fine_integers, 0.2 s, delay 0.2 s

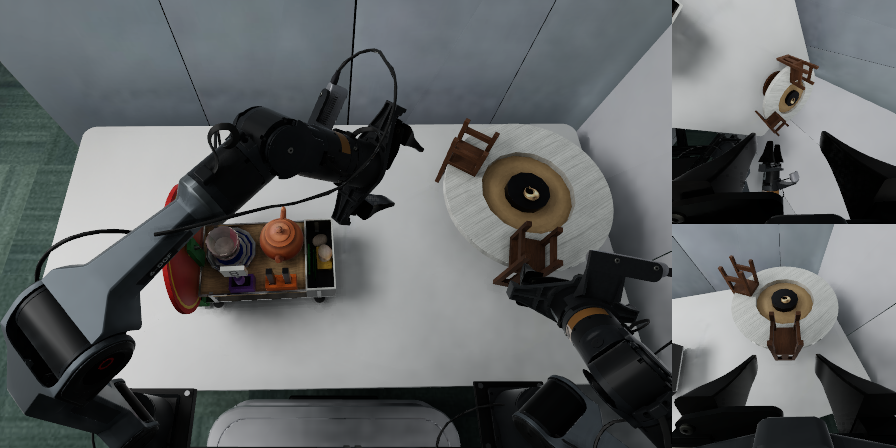R 186 -325 230, 68 -15 -71, -22 -98 0, 75. L 304 -84 337, 23 -69 -68, 64 -41 64, 82. Camera 2 12 837, 41 -2 -91, -1 -100 1
18551,-32501,22983,28156,-3095,11538,7507,30386,-8384,33663,21277,9270,-870,8157

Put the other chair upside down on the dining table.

done
